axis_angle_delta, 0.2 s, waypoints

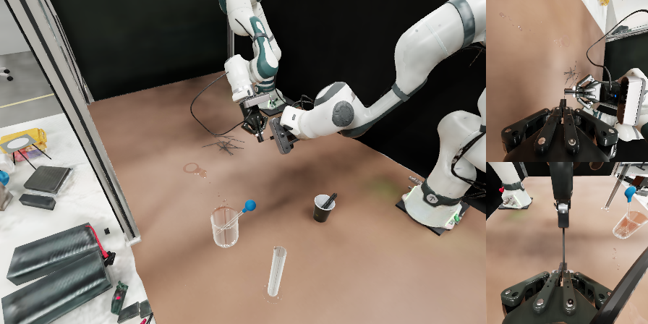R 386 -39 168, -1 61 -79, 100 1 0, 4. L 386 46 227, 1 -76 -65, 1 -65 76, 2. Camera 924 659 789, -41 -64 -65, -84 54 0

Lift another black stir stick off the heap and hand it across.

right position: 0.0 -0.8 0.0; rotation: -0.94 -0.03 -0.33 0.2; gripper: 1.6
left position: -0.1 0.7 0.4; rotation: -0.78 0.30 0.55 0.5; gripper: 0.0
